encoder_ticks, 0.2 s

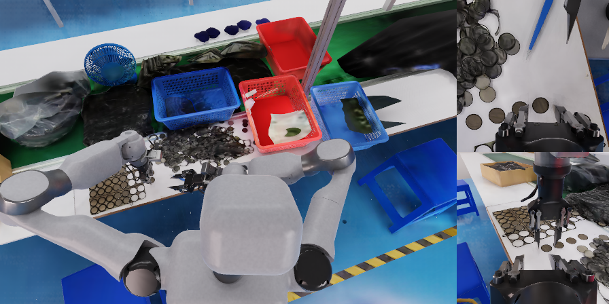R joints -150 -66 94 111 82 -4 5, 355 236 79, 10 88 -47, 99 -11 0, 39. L joints 109 30 -58 -107 -32 28 56, 398 340 14, 0 0 -100, -100 -2 0, 40. Camera -81 3 1131, 49 0 -87, 1 -100 1
337,1299,3113,3309,2977,2007,2105,39,3286,2392,1393,829,1688,2372,2681,40

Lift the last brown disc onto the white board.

337,1299,3113,3309,2977,2007,2105,40,3289,2394,1392,828,1686,2371,2678,41
